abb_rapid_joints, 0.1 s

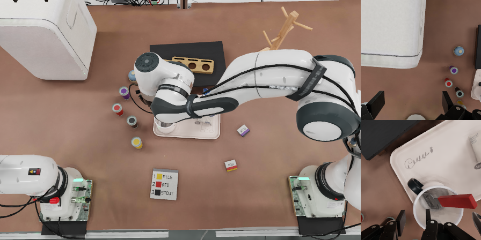R joints 52 39 17 -85 -13 125 105, 293 137 129, 0 0 -100, -50 -87 -1, 36. L joints -1 -5 -6 -91 2 84 -7, 507 485 501, -5 3 -100, 3 -100 -3, 88. Camera -96 26 1037, 35 1 -94, -1 -100 -2
T_ROB_R: MoveAbsJ [52.2,39.1,17.3,-85.4,-13.3,124.5,104.6], vmax, fine, tool0;
T_ROB_R: g_MoveTo 35.7;
T_ROB_L: MoveAbsJ [-0.6,-4.6,-5.8,-91.2,2.1,83.7,-7.1], vmax, fine, tool0;
T_ROB_L: g_MoveTo 87.6;

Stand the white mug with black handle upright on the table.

T_ROB_R: MoveAbsJ [52.6,41.2,17.0,-84.9,-13.8,126.0,105.0], vmax, fine, tool0;
T_ROB_R: g_MoveTo 35.8;
